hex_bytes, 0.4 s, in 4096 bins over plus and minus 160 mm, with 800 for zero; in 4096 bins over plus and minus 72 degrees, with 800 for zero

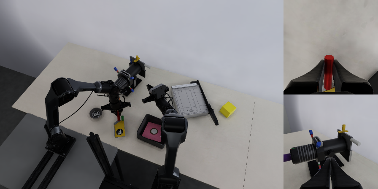R 40 960 727, -51 14 85, 85 -1 52, 0. L -137 1093 636, 7 100 -5, 99 -7 12, 14. Camera 1154, 0 82 58, 100 0 0

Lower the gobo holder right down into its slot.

800800800800800800FFFB0889F3045C6A068D5FFF
